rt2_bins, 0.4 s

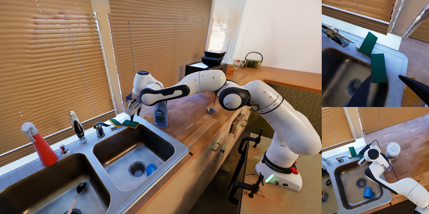R 835 172 323, 28 5 -96, 21 -98 2, 74. Camera 250 736 855, 48 -73 -49, -84 -54 -1

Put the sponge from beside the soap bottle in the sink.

0 128 129 128 129 128 129 23
